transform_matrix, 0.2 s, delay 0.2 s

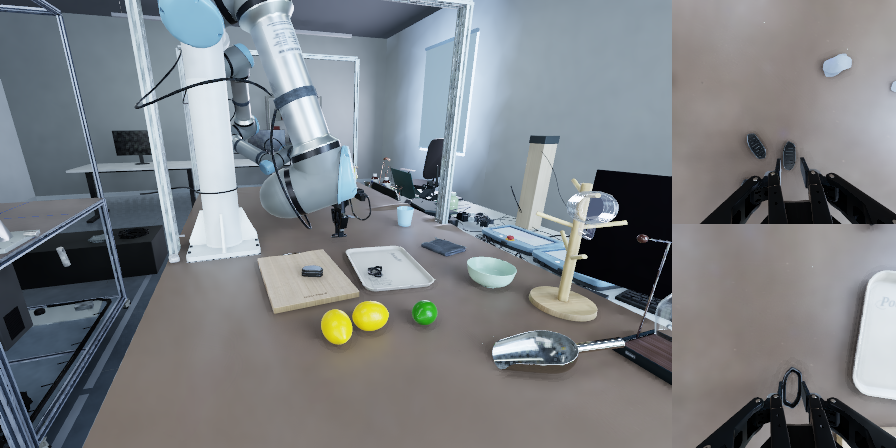R 432 -109 42, 0 -1 -100, 1 -100 1, 31. L 387 374 45, 0 0 -100, 43 -90 0, 34. Camera 49 -1247 464, 29 91 -31, 95 -31 0
right matrix: 1.000 0.010 0.000 0.432 0.010 -1.000 -0.006 -0.109 0.000 0.006 -1.000 0.042; gripper: 0.031
left matrix: 0.905 0.426 -0.002 0.387 0.426 -0.905 -0.001 0.374 -0.002 0.000 -1.000 0.045; gripper: 0.034

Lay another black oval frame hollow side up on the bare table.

right matrix: 0.984 0.179 0.000 0.405 0.179 -0.984 0.000 -0.063 0.000 0.000 -1.000 0.039; gripper: 0.000
